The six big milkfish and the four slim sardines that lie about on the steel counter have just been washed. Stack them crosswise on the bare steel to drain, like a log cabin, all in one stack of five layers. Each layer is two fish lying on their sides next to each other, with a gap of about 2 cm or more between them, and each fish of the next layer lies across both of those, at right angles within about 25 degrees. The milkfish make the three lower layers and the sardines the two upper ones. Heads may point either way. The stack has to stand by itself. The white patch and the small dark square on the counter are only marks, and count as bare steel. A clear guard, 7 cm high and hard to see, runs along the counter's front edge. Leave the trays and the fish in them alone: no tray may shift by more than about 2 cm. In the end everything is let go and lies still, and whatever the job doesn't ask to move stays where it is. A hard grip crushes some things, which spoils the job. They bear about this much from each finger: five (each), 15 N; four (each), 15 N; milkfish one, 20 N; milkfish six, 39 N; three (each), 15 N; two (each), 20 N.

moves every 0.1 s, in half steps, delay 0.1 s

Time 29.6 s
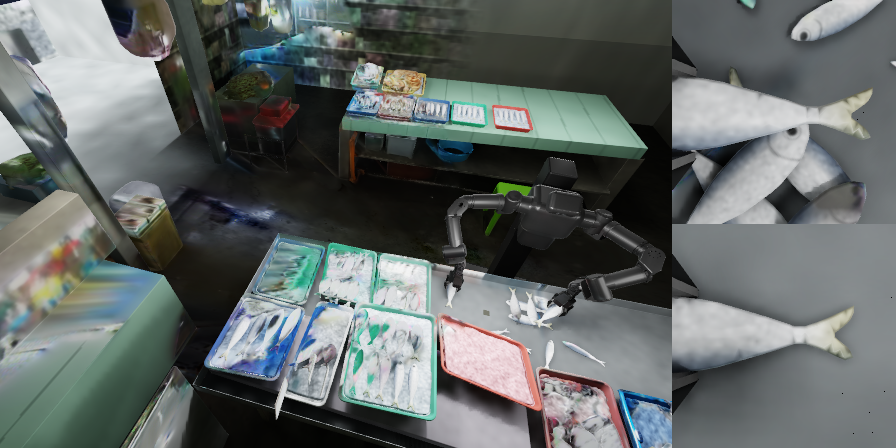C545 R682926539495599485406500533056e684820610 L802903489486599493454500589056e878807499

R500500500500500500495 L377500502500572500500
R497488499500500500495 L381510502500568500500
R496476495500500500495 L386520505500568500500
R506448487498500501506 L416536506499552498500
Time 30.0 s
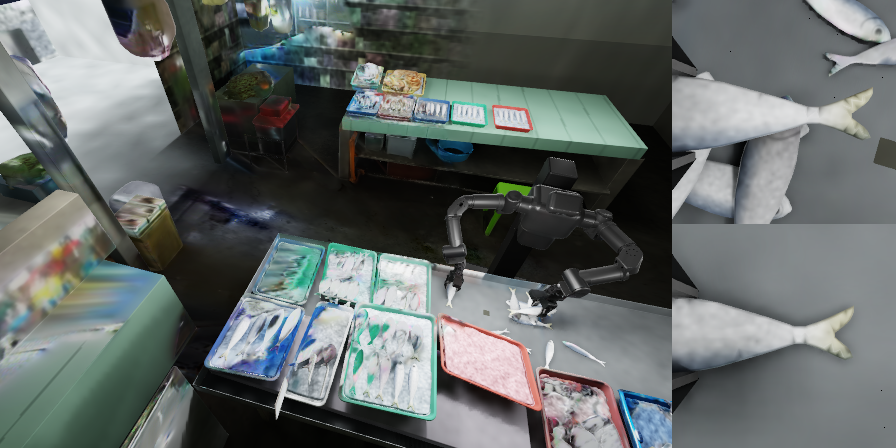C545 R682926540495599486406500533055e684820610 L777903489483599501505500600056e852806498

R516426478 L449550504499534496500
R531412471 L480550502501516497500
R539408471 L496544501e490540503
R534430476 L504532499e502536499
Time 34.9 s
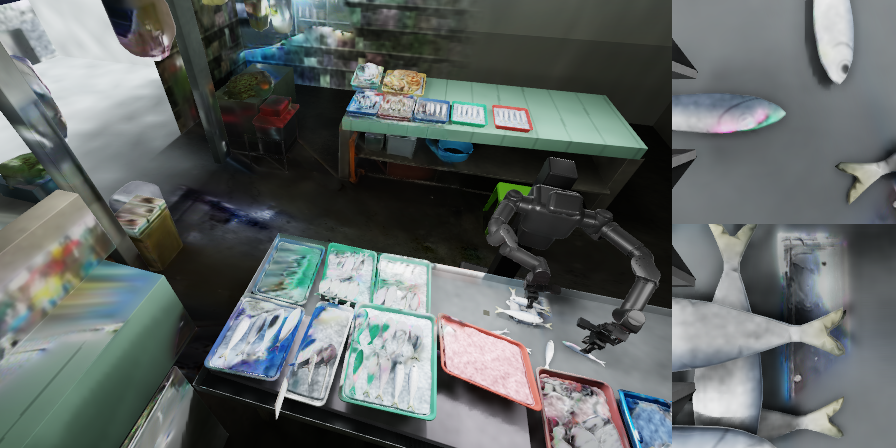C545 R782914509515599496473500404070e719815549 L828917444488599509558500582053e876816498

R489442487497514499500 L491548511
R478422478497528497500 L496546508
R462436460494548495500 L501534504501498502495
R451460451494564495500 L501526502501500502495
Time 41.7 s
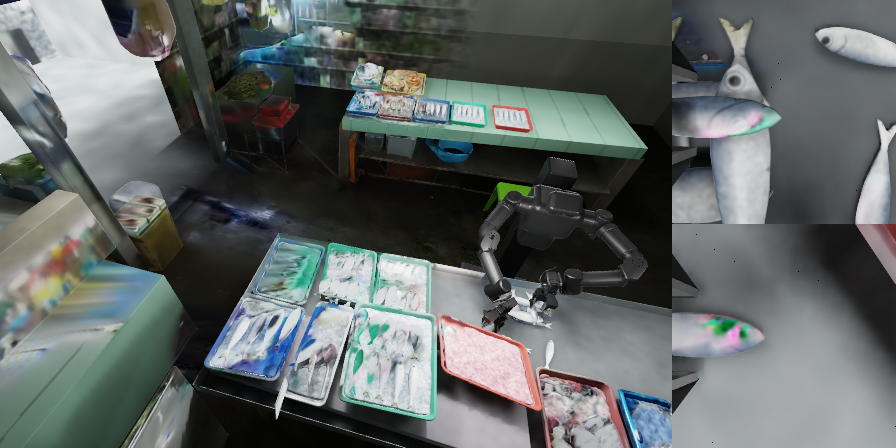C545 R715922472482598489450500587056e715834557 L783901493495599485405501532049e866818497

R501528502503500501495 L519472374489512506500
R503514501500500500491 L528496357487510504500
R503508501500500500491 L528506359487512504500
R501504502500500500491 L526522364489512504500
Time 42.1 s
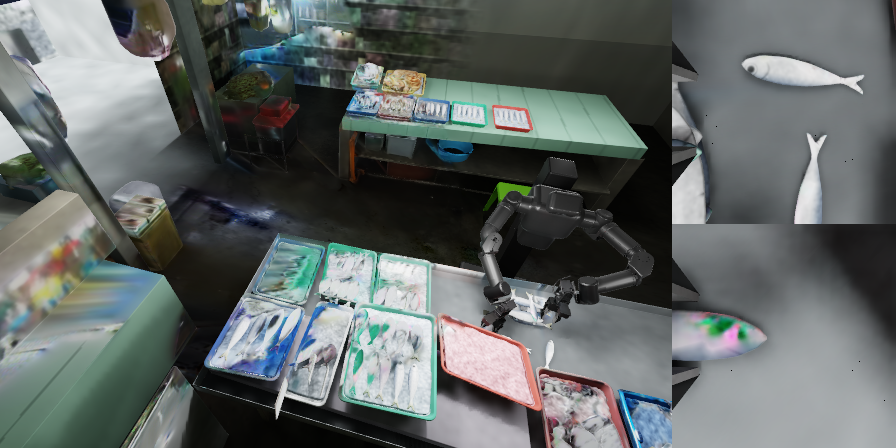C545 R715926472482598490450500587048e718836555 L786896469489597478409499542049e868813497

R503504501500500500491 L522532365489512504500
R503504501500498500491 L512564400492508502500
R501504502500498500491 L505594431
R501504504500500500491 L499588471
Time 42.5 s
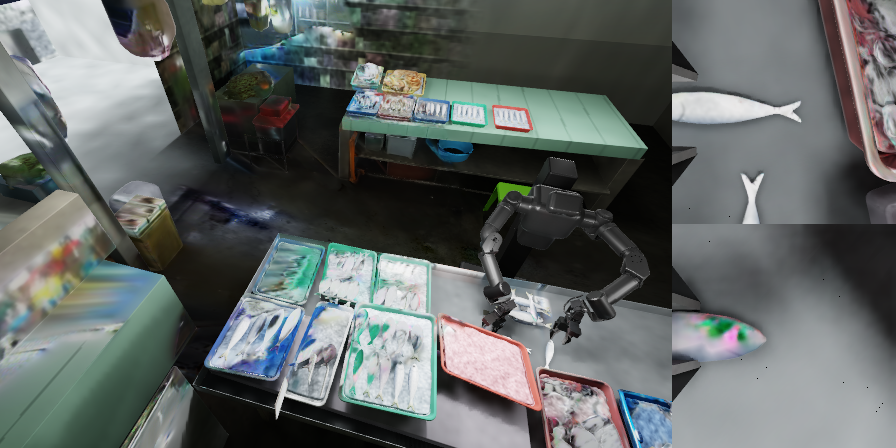C545 R715926472482598489450500587037e718836555 L789905445484595473413500549049e861815497

R501506504500500500491 L501564485
R501506504500500500491 L500530494
R503506503500500500491 L502512499
R503506503502500499491
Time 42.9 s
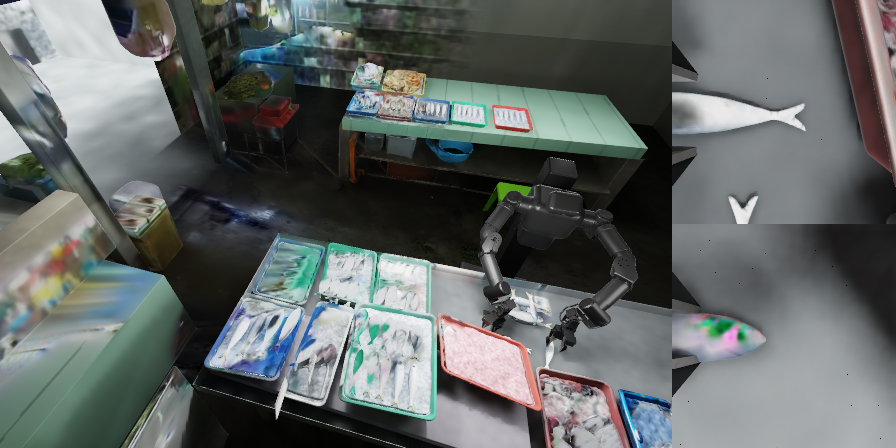C545 R715925472482598489451500587030e717836556 L789916443485595473413500549049e854821498

R503506503502498499491
R503492503500498500495
R503476503500500500495
R504434501500500500495
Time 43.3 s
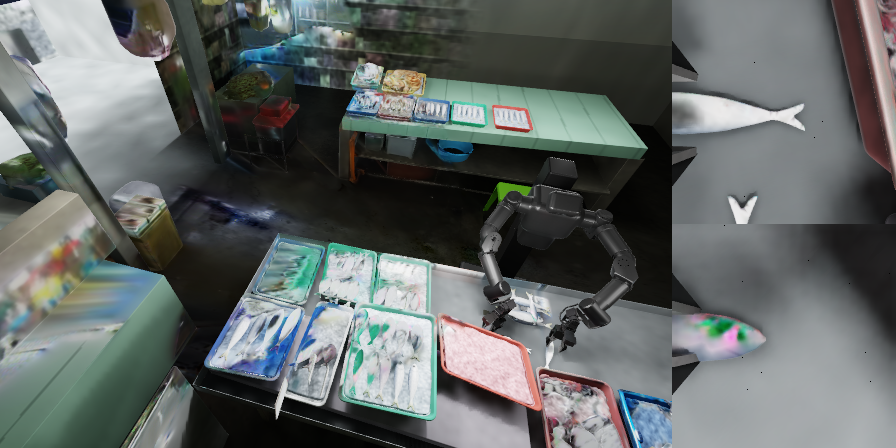C545 R715925473482598490450500587028e716835556 L788916443485595473413500549049e854821498

R505398496498500501506
R508378493
R511374496
R511400494
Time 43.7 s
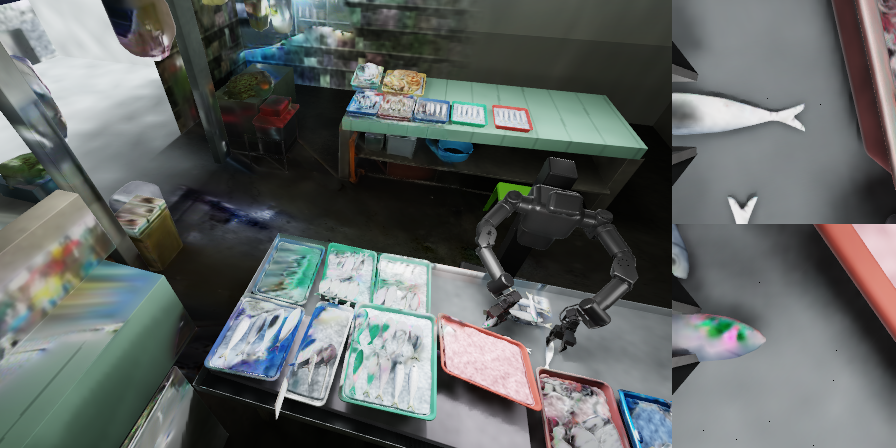C545 R716906474481598491451498587029e709828559 L789916443485595473413500549049e854821498

R506426494
R504466499499500498506
R501486496
R499496498500500500506e499490498
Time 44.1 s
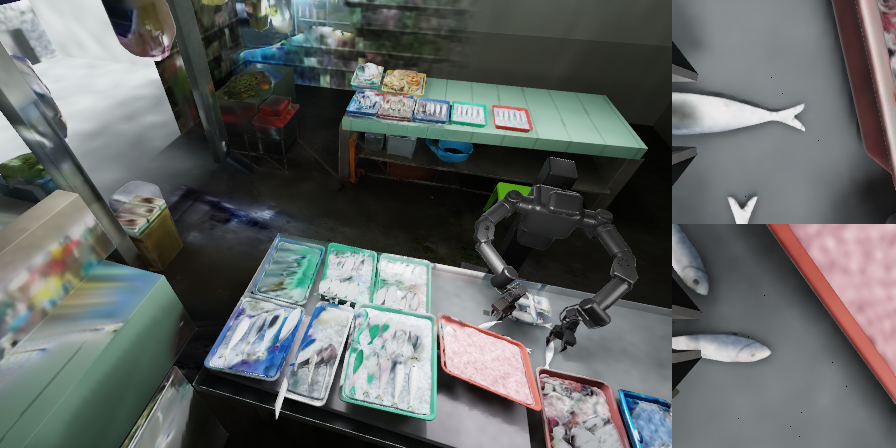C545 R717895474482598490451500587023e706823561 L789916443485595473413500549049e854821498

R500500500500500500506
R500500500
R502500499500500500506
hold
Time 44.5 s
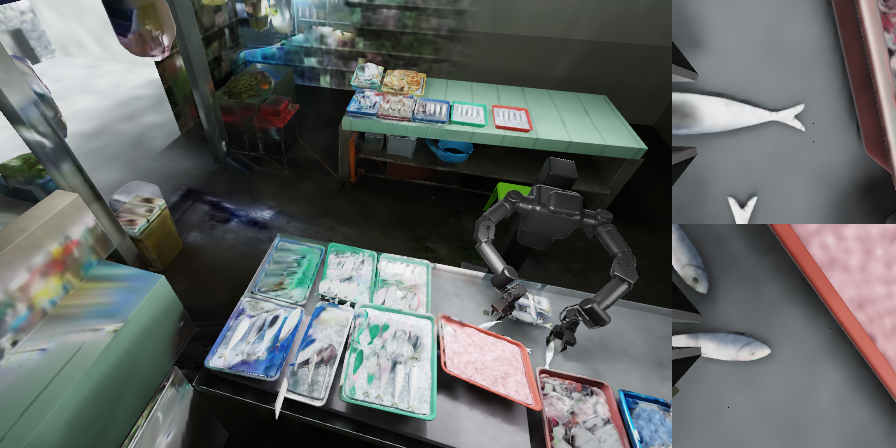C545 R717895474482598491451499587019e706822561 L789916443485595473413500549049e854821498

R500500500500500500506
R502500499500500500506
hold
R502498499500500500506
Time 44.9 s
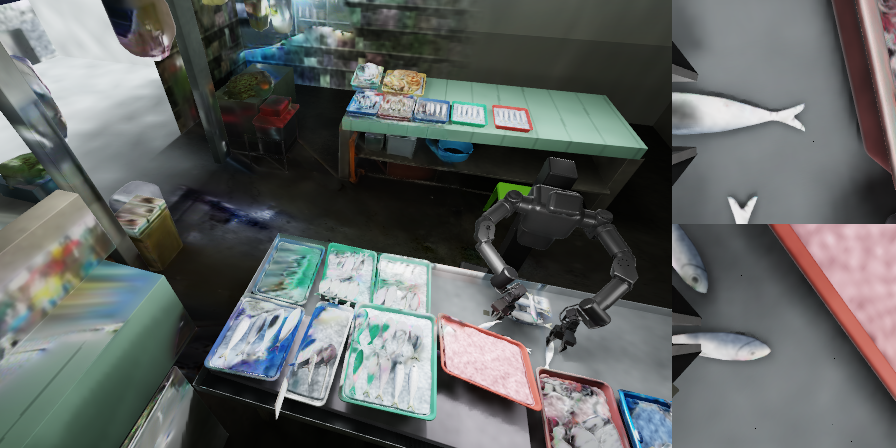C545 R717895474482598491451499587014e706822561 L789916443485595473413500549049e854821498

hold
R500498500500500500506
R500498500500500500506
hold
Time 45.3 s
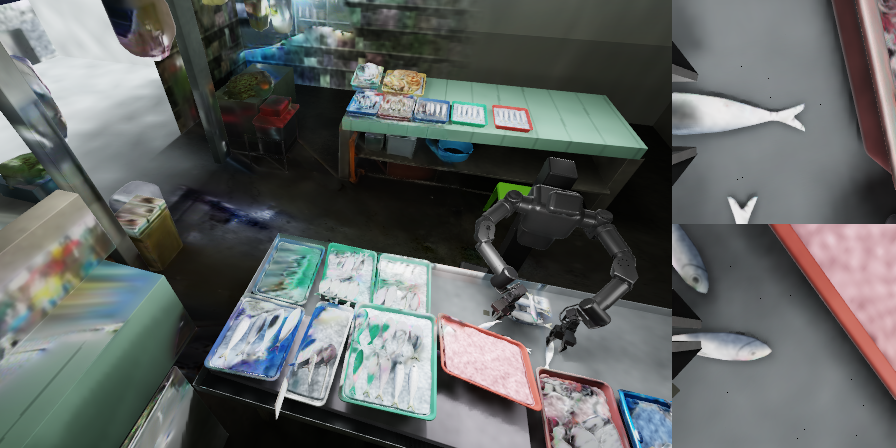C545 R717895474482598491451499587010e706822561 L789916443485595473413500549049e854821498

R500500500500500500506
hold
R500500500500500500506
R500500500500500500506
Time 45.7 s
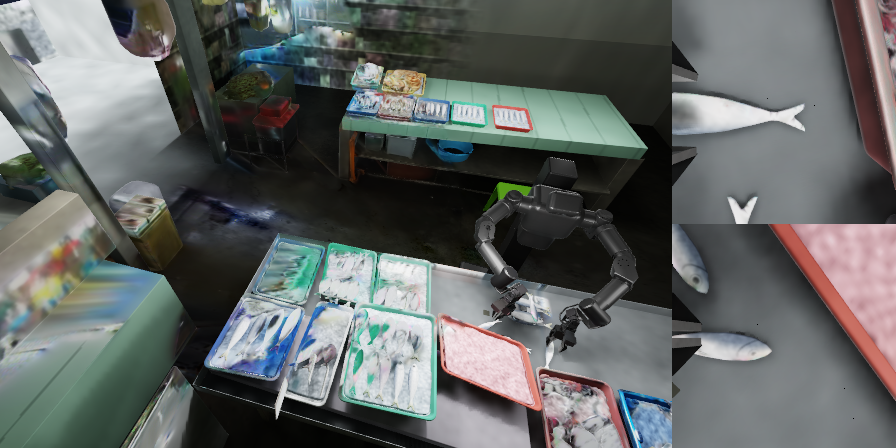C545 R717895474482598491451499587005e706822561 L789916443485595473413500549049e854821498

hold
R500500500500500500506
hold
R500500500500500500506
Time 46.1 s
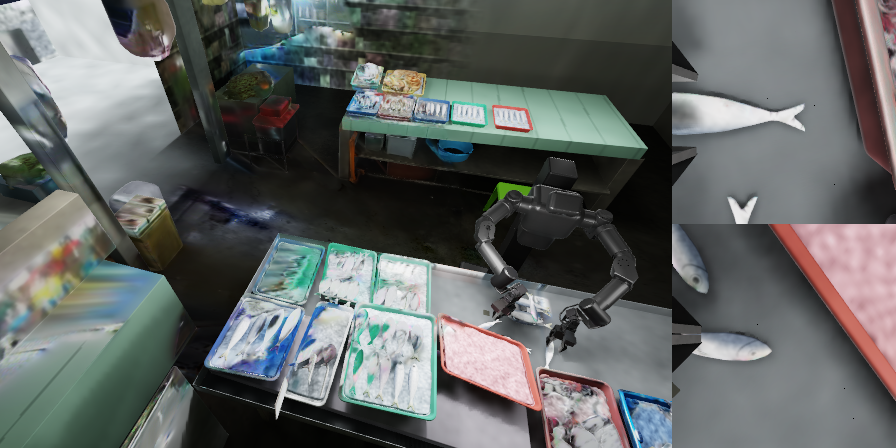C545 R717895474482598491451499587000e706822561 L789916443485595473413500549049e854821498

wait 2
R498508501499502498540 L497520499500502500500
R498514501499502498540 L497540497500506500500
R495524504501504497540 L498550501
R495528504501506497523 L500546500
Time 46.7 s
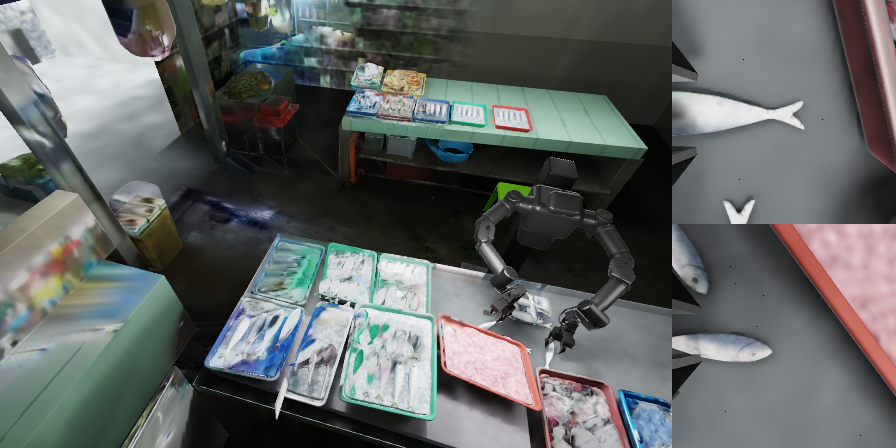C545 R717896474483598491452500588036e706823561 L788920442484595473414500551049e852823498

R494538506501506497511 L500534500499500498495
R494548508501506497500 L501526502499500498495
R489576512503510497500 L499514504500500500491
R488600514503514495500 L499506504500500500491
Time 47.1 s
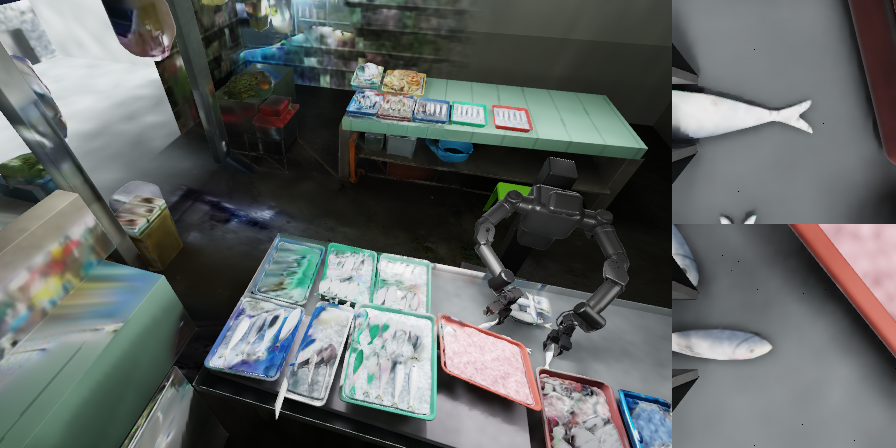C545 R716904475484598492456501590052e707827560 L788926441484595473414500551045e849827500

R489598512503510497500 L501502502500500500491
R492582509 L501502502500500500491
R499556503 L501502502502500499491
R497542505 L499504503502500499491
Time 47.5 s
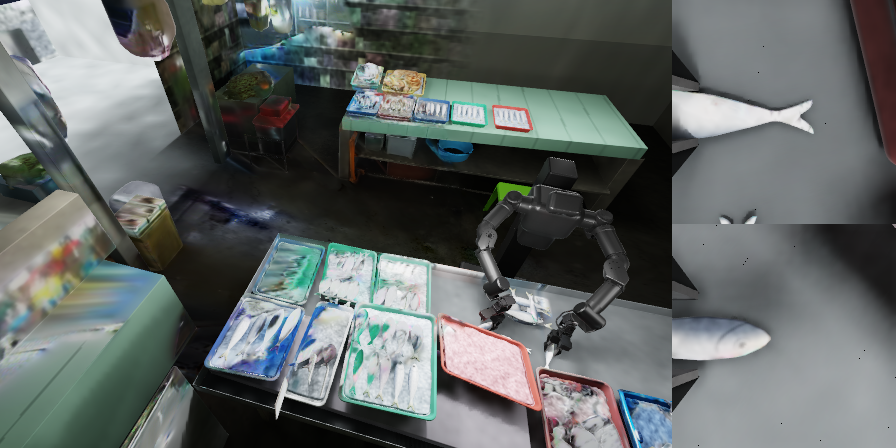C545 R714921476486599493461501592052e712834559 L788926441484595473414500550034e849827500

R499528503500500500495 L499504504500500500491
R499522503502500499495 L499502504500500500491
R501514502502500499491 L499504504500502500491
R500506500500500500491 L501504504502502499491
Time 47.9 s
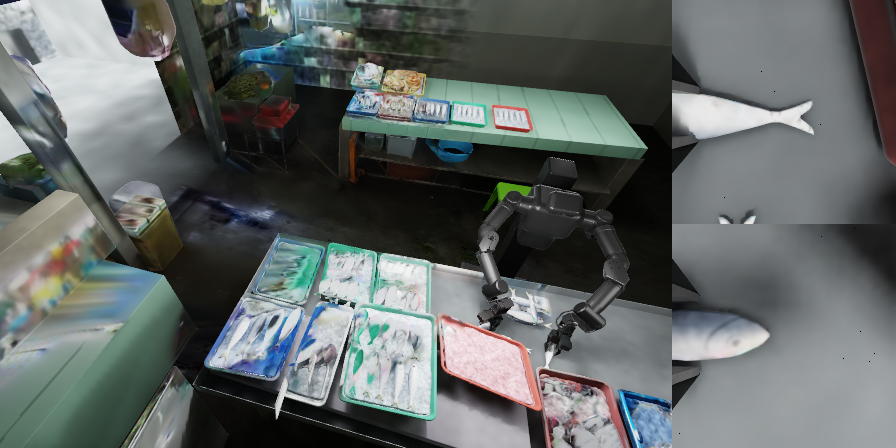C545 R714926476486599494461500592048e714836558 L788926441484595473414500550030e849827500

R501502502500500500491 L501488504502500499495
R501502502500500500491 L501474504499500498495
R501504502500500500491 L501432502500500500495e536472488
R499504503500500500491 L499396503499500503506e550456486
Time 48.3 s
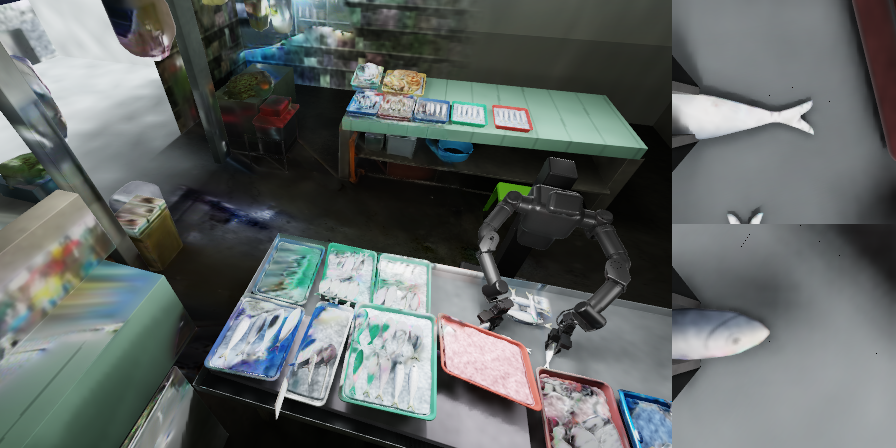C545 R714926476486599494461500592037e715836558 L789923443486595474414501551029e851825499

R499504503500500500491 L497374503
R501504502500500500491e502512506 L499370509
R501506502500500500491e502514506 L499398504
R501506504502500499491 L498426501
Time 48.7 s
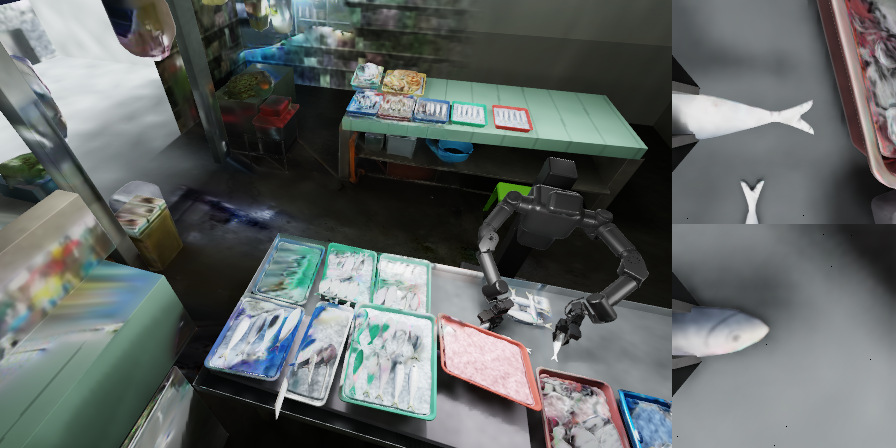C545 R714926476486599493461500592030e715837558 L790901445485595473414501550029e861816497

R494492502502498499491 L501464502
R489478499500498500495 L499482496
R482436495500500500495 L499494498
R479400488498500501495 L499494498
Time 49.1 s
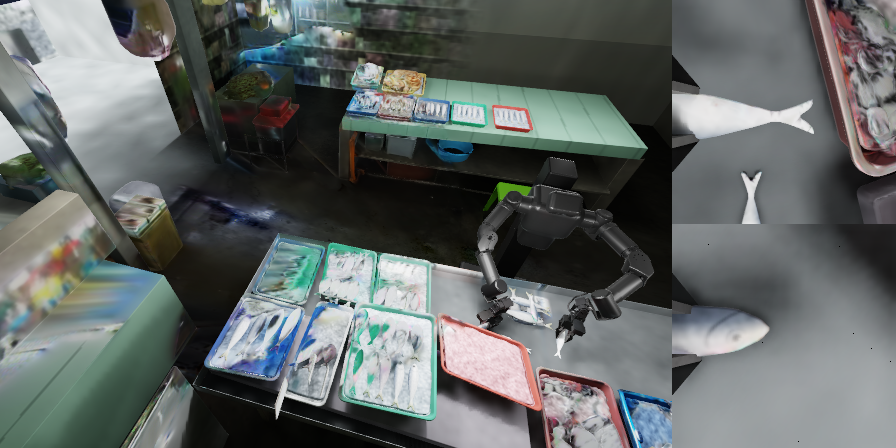C545 R713923477486599495461499592029e713836559 L790895445485595473414500551029e863812497

R484374484496500501506 L499494496
R493370490 L497494497
R499396490 L497496499
R499426492
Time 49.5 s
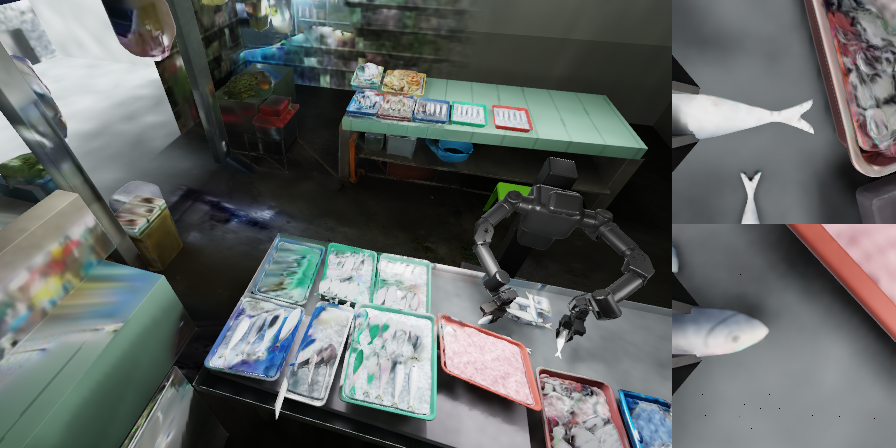C545 R711901476486599495461499592029e707827561 L790895445485595473414500551029e863812497

R499464496
R498482494
R497494497
R497494499
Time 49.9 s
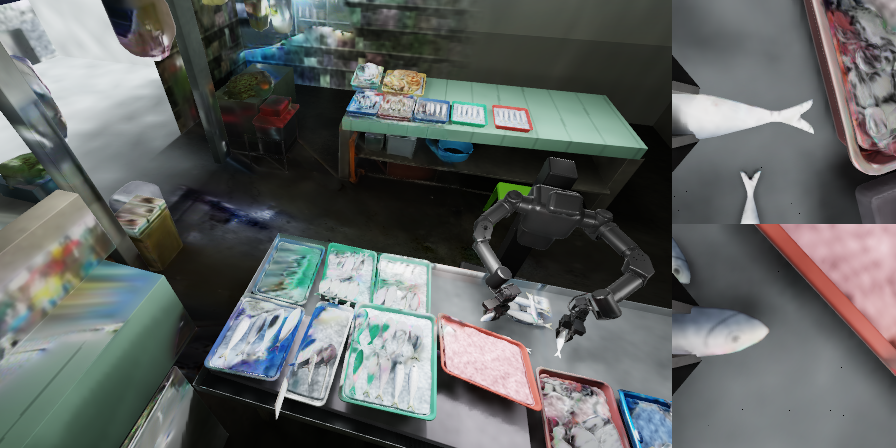C545 R711895475486599494461500592029e705825562 L790894445484595473414500551029e863812497

R497494499
R499494496
R497496497
R499498498
hold
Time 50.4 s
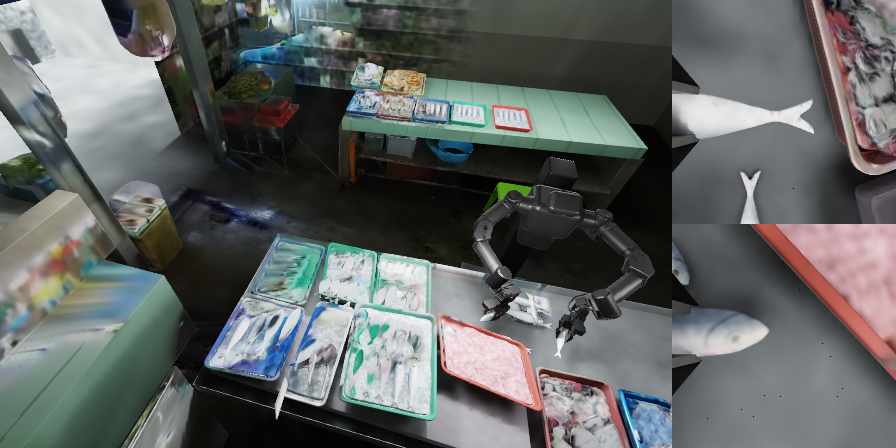C545 R710895475486599494461500592029e705824562 L790894445484595473414500551029e863812497

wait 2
R519500508500492500500
R536500516500484500500
R569502533500468500500
R592504546500456500500
R614506554502448499500
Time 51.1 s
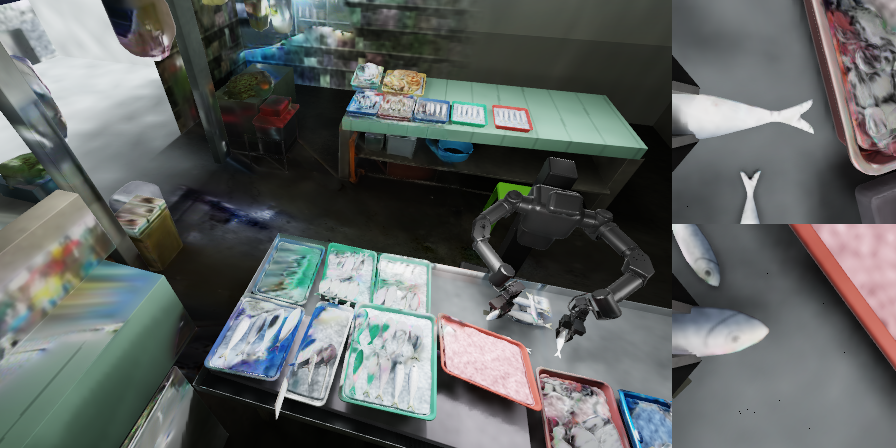C545 R720894479487599491446500584029e703824564 L790894445484595473414500551029e863812497

R618506555502446499500e492478502
R623506555500444500500e500472494
R616502555501444502500
R613516552500446500500
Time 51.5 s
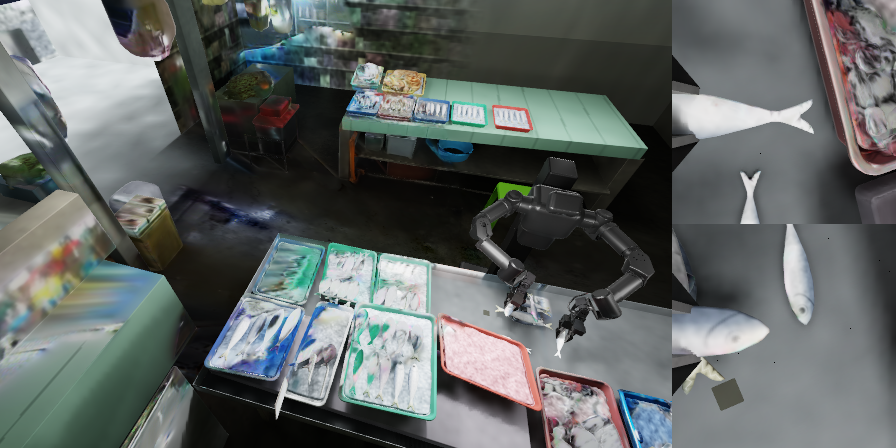C545 R744895490491599487419500558029e702822565 L790894445484595473414500551029e863812497

R610528549500450500500
R580542540502466499500e522496476
R553550527502478499500e521498479
R516542512501490502500
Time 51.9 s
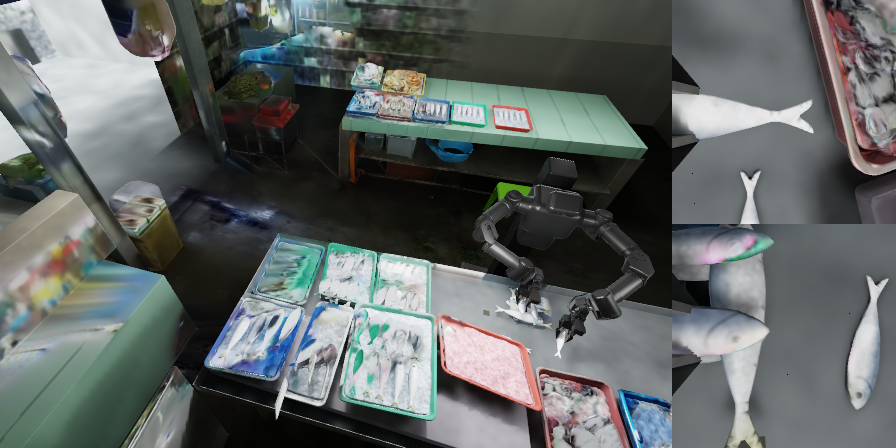C545 R764901498496599485405501531029e705822561 L790894445484595473414500551029e863812497

R506536506
R499528503
R501522504
R501512502500500500522
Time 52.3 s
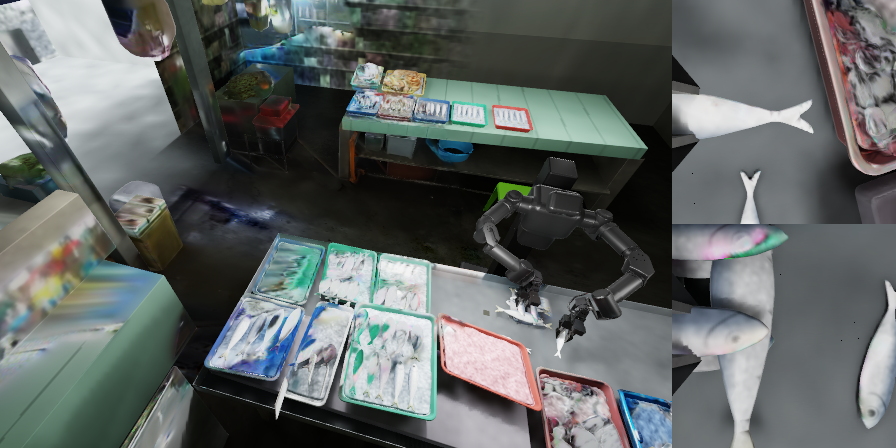C545 R765907499496599485404500528029e707823560 L790894445484595473414500551029e863812497

R501506502500500500522
R500502500500500500516
hold
hold
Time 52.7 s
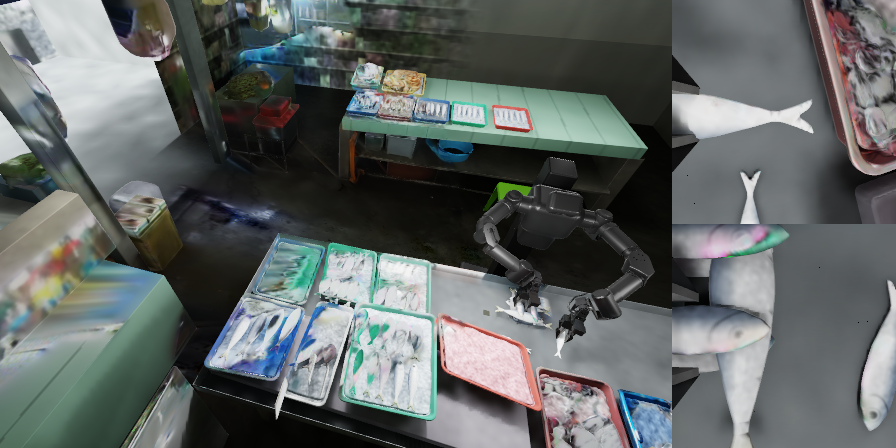C545 R765908499496599485404500528050e707824560 L790894445484595473414500551029e863812497

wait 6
R500488500
R500474500
R490444488496492501500
R478422478492482502500
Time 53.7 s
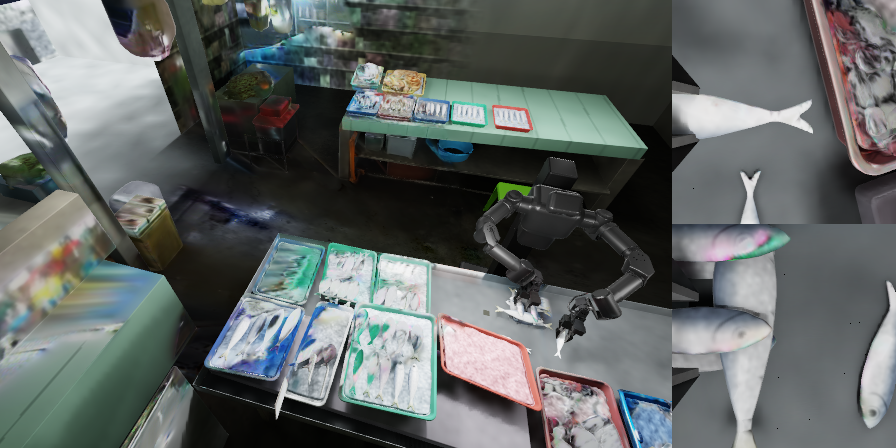C545 R765905499496599485404500527050e706822560 L790894445484595473414500551029e864812497

R449438447484460503500 L495498518500512500500
R430466426475442502500 L491498537500524500500
R411490419473440502512 L479496574502546499500
R415500424475440500512e490470509 L475496600502564499500
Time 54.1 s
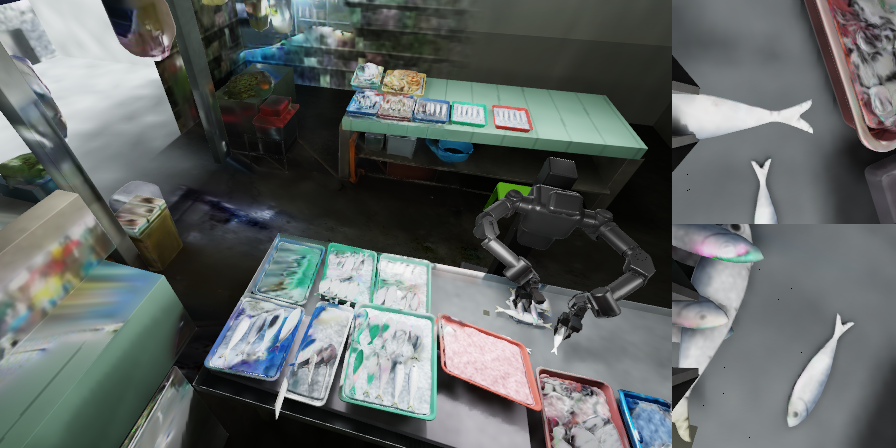C545 R756896488503596471400501493052e704814561 L788894450481595475421500561029e865811497

R422504428478444497508e492478509 L471494619500572500500
R446500456487466498500 L483494573500542500500
R447504458488466495500 L482494575502544499500
R464504467491472497500 L488496548500532500500
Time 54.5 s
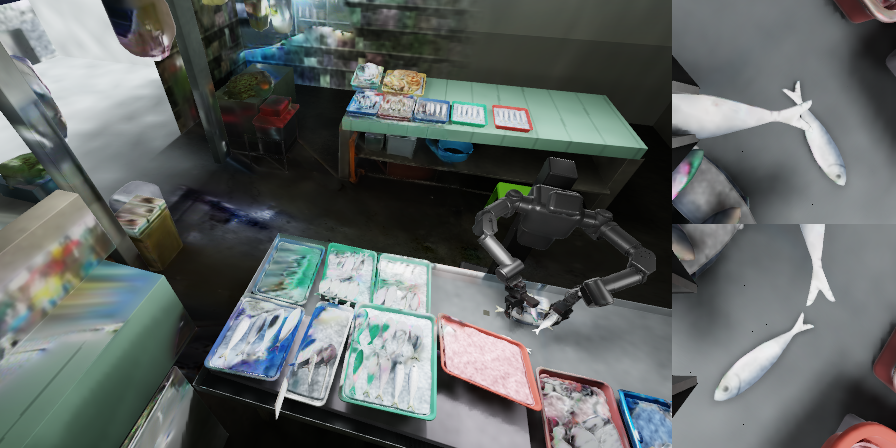C545 R744896477515591462407500463062e702811563 L784893467474595484448500585029e867808497

R449522451488466495500 L481496578501546502500
R450536428481446487500 L475496600500564500500
R462574439489464493500 L469504627502576499500
R492602456497486499500 L470510623500576500500
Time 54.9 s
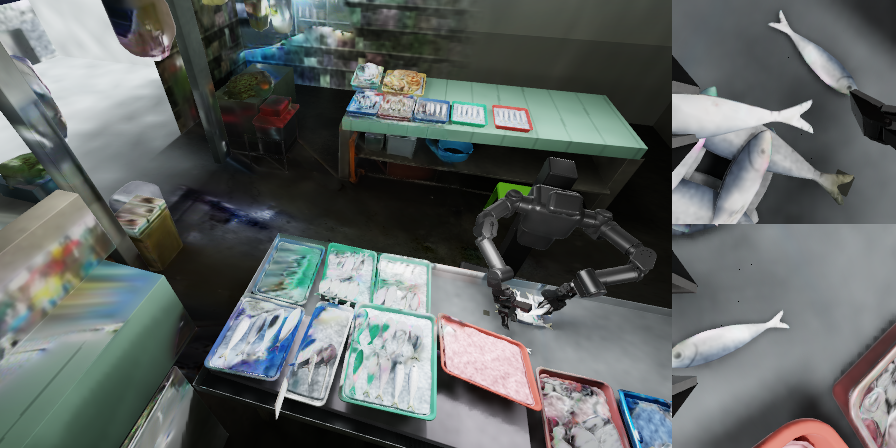C545 R735901464535584460425499433062e705815560 L780893486469595496488500599029e867806497

R521584474501494497500 L481530598500558500500
R512560486 L488546573501542497500
R504526492 L498550540501522497500
R504510499 L502544520501508497500
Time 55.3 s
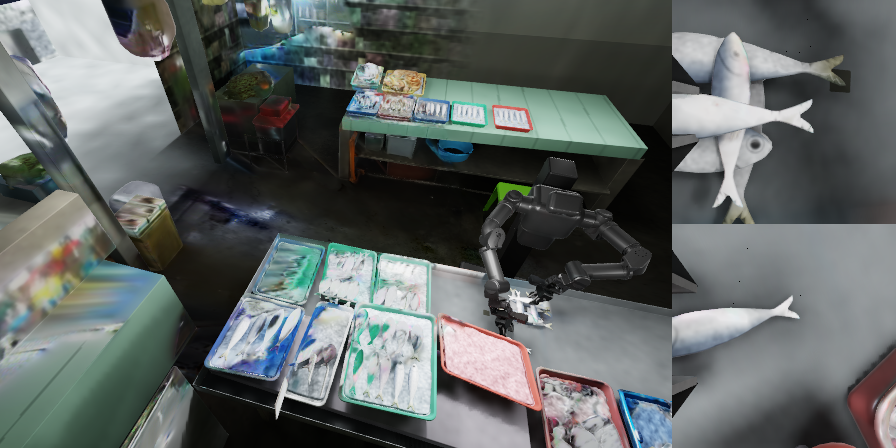C545 R737915458538584461428500430062e714826554 L775898503469595508526501597029e862807497

L504534505
L501526504
L501514502500500500521
L503506501500500500521
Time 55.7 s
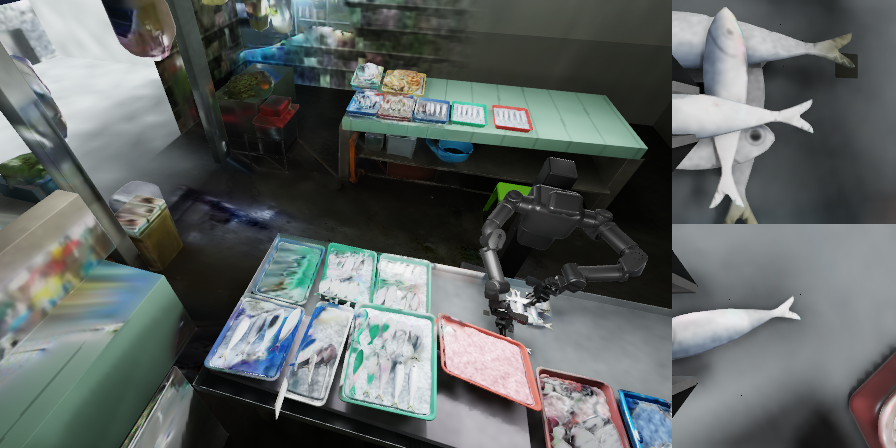C545 R737916458538584461428500430062e715826554 L775904504470595508528500596032e861809497

L503504501500500500515
L503504501
L503504501
L503504501
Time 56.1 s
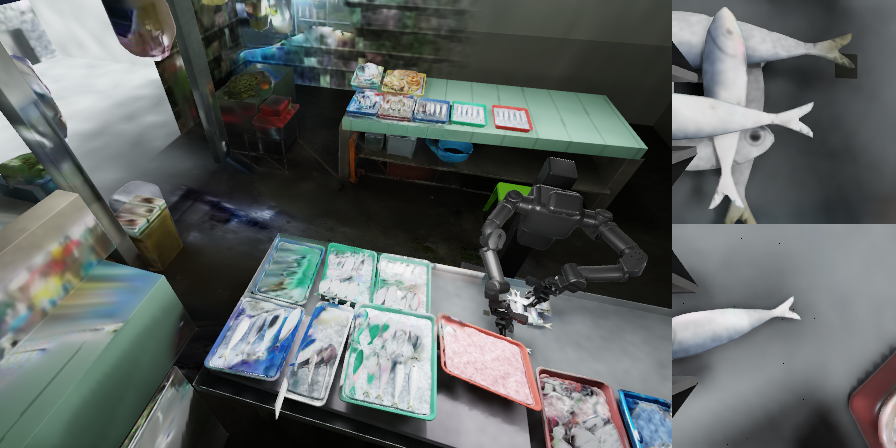C545 R737916458538584461428500430062e715827554 L775904504470595508528501596049e861809497

L503502501
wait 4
R501516497498504501500 L500488500
R505532494498506501500 L500474500
R510542497 L510442493
R511540494 L523418486
R510530505 L561430468
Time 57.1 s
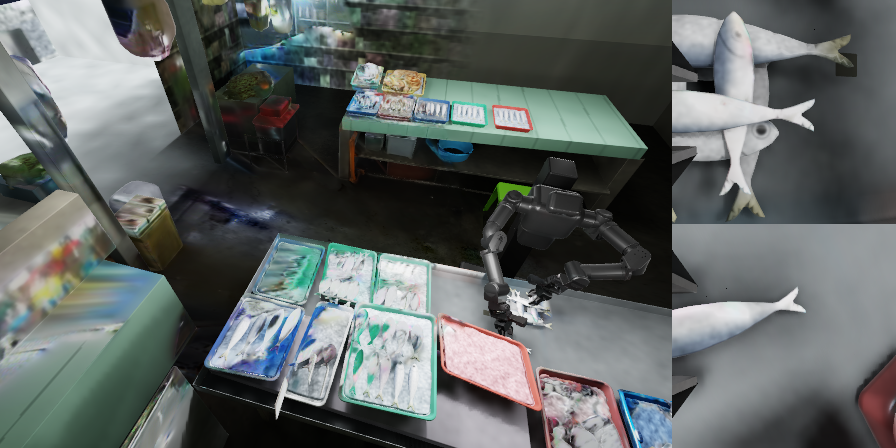C545 R737921457537584459426499432062e718830553 L777900505471595509528499596049e862807497

R513522515 L595452457
R516512522 L619478452
R517506528 L619488452
R519502532 L621494453
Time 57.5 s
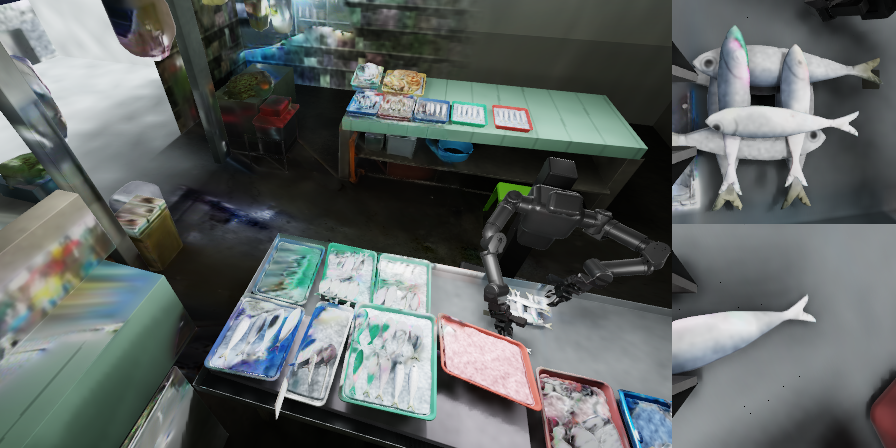C545 R740925459536584459426499432062e717832554 L797889495470595509528500596049e884800501

R519502532 L621494453
R518502530 L620494453
R520504529 L620494453
R515490520504500499495 L614494455
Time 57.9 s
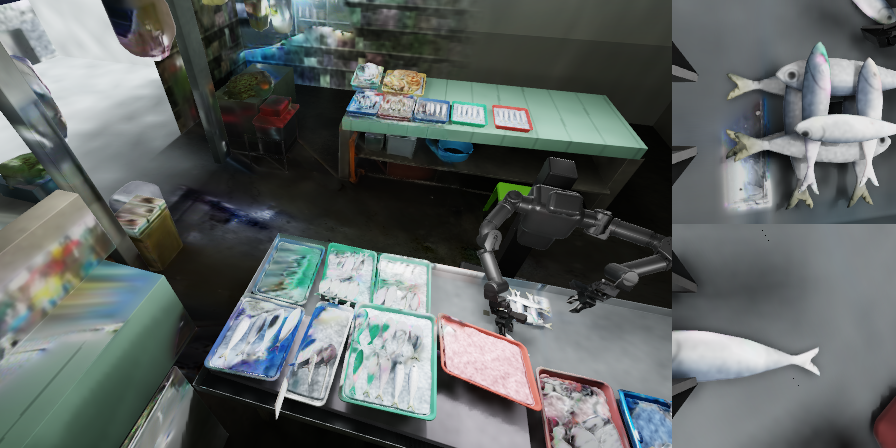C545 R742925464536583458426498433063e712830557 L822888486470595509529500596049e906801511

R511476513504500499495 L608496457
R507452496505496503494 L581496466
R505436482506494506500 L557496475
R506450465507492510500 L525496488
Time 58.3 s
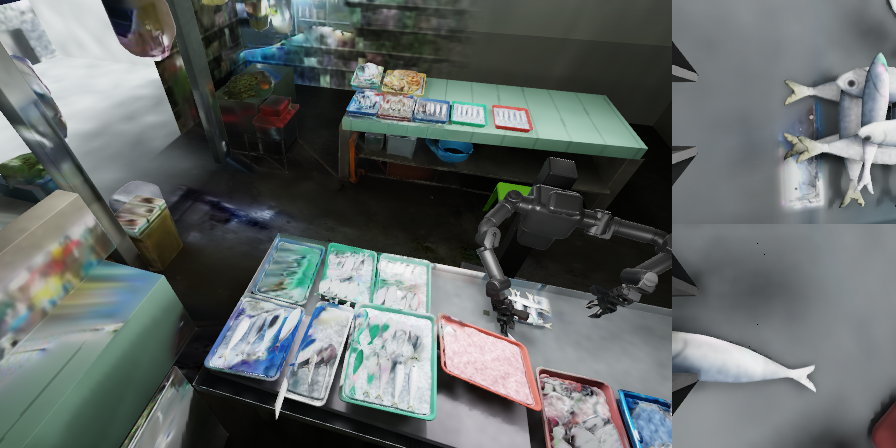C545 R744920466536585462427500432057e711826557 L841888479470595509528500596049e919805522

R505478463510490512500 L506498494
R502496479507494508500
R498498492
hold
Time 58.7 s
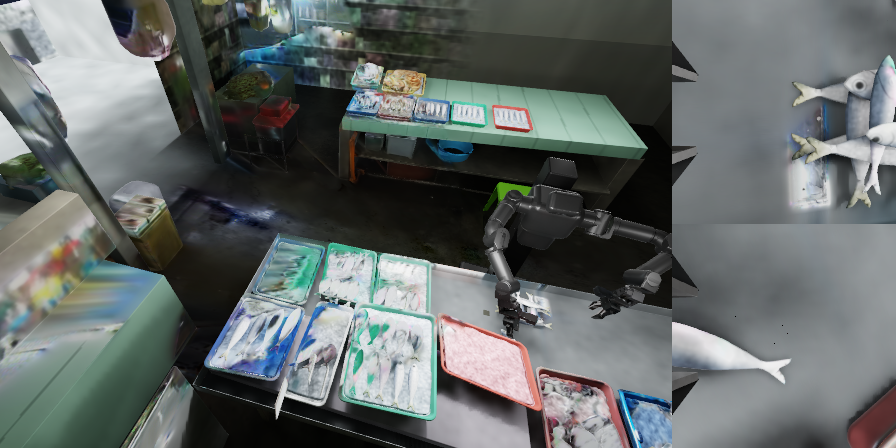C545 R745915461533589468430500428056e718822551 L843888478470595509528500596049e920806523

hold
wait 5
R499502496500512500500
R495506491500524500500
R498522488500534500500
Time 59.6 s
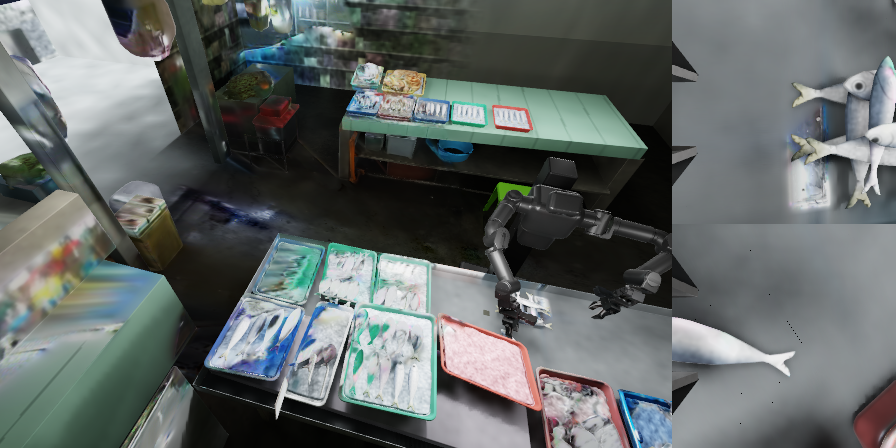C545 R743915460530589466426499433056e718823551 L843888478470595508528500596049e920806523

R498536486502542499500
R505542490501524497500
R506542494499506498500
R503534497500502500495
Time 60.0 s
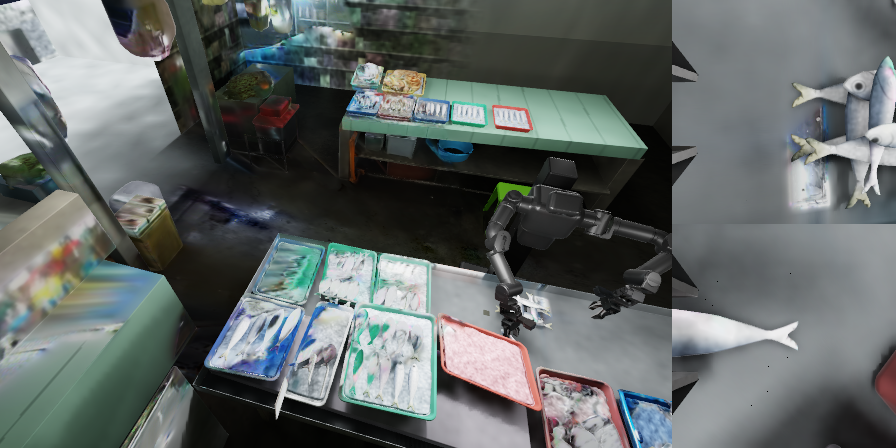C545 R743921457523589461414499449056e721827550 L843888477470595508528500596049e920806523

R501526502502500499495
R500512500500500500491
R498506501500500500491
R502502499500500500491
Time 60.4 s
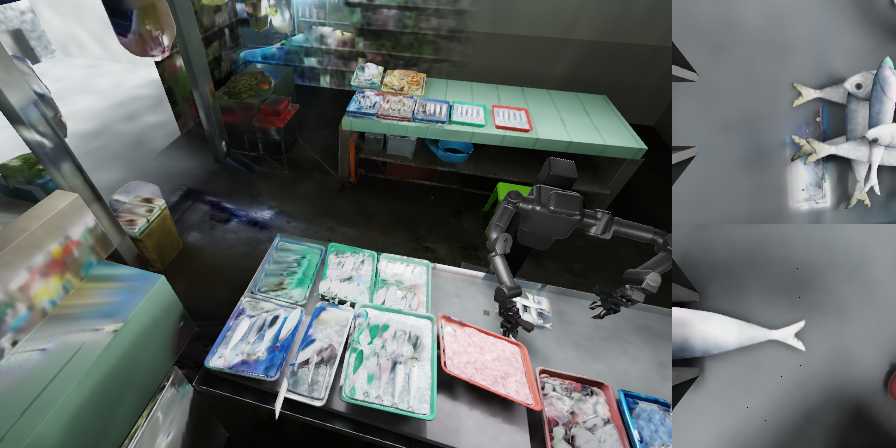C545 R743925457523589461414500449048e724830549 L843888477470595508528500596049e920806523

R500502500500500500491
R503504501500500500491
R501504502500500500491
R499504503500500500491
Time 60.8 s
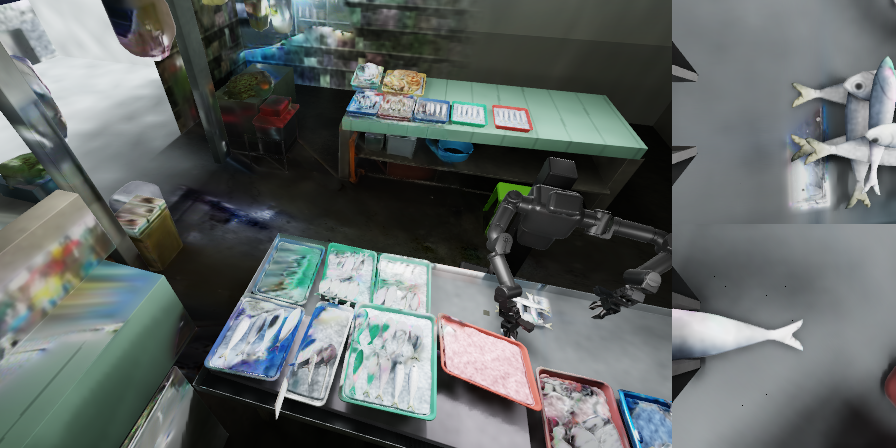C545 R744925457523589461414500449037e724830549 L843888477470595508528500596049e920806523

R499506503500500500491
R499506503500500500491
R497506503501500502491
R497506505501500502491
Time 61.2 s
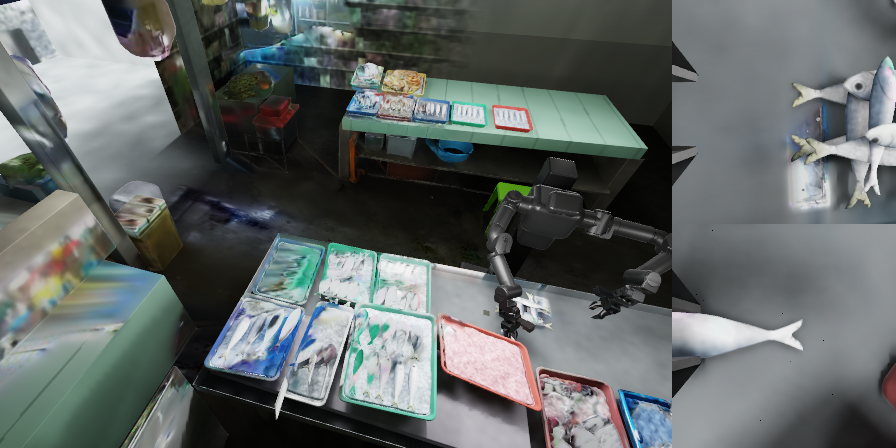C545 R744925457523589460414500449033e724830549 L843888477470595508528500596049e920806523

R497506505501502502495e497512505
R497492505502502499495e490504507
R497476505502502499495
R495434506500500500506
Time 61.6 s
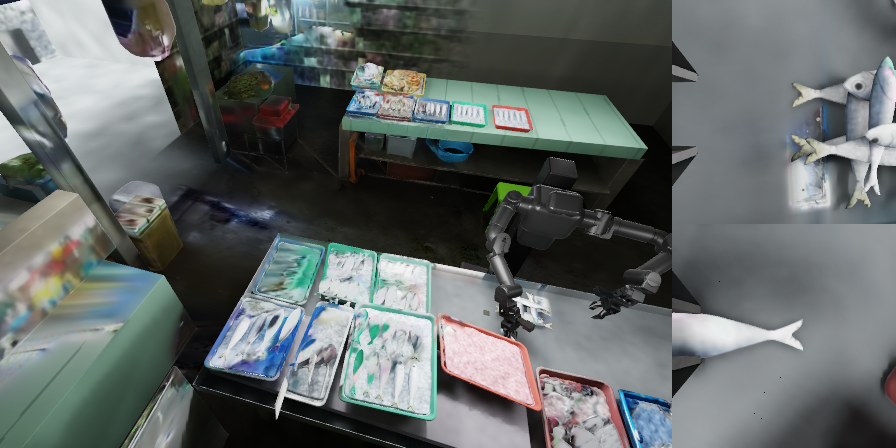C545 R743924458522589461414499450032e722830550 L843888477470595508528500596049e920806523

R497394503
R489370506
R489366512
R490394507
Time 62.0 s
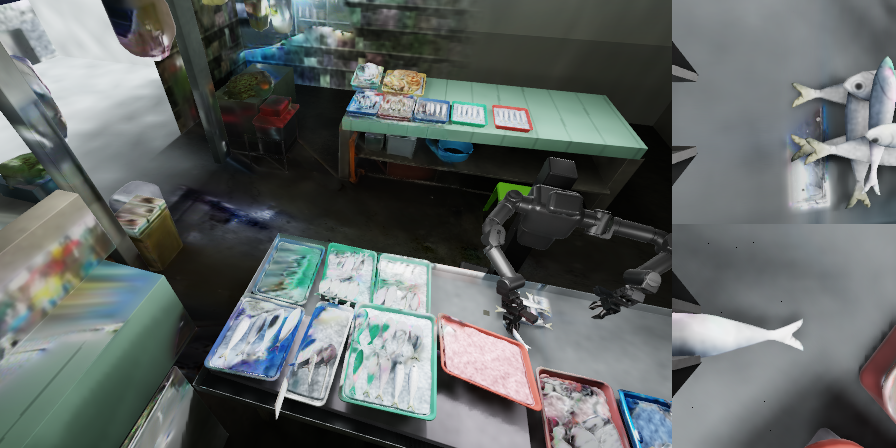C545 R742906461522590462413500450032e714820553 L843888477470595508528500596049e920806523

R494422502
R501462502
R501480496
R501492497
